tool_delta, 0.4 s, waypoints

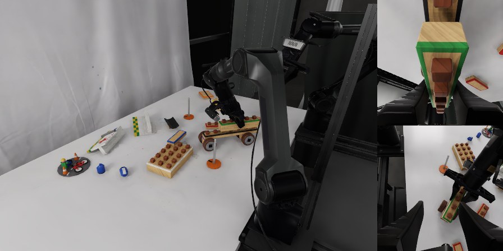R 300 236 776, -55 70 -45, -71 -11 70, 49. L 194 407 792, 48 87 13, -26 0 97, 31. Camera 497, 0 47 88, 100 0 0

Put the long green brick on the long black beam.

R500500500500500500501 L503501503499500500469
